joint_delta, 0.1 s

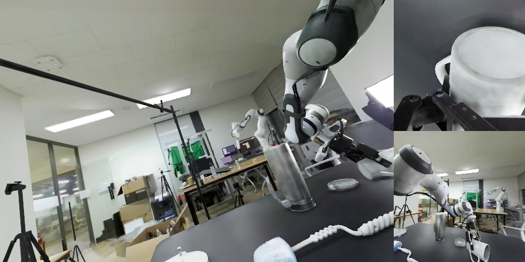R joints 12 74 -33 -61 10 105 95, 633 -191 33, -43 -34 -84, 88 -36 -30, 81. Camera 21 411 263, 98 -3 21, 5 -94 -34

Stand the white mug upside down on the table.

R507475496478498494492460
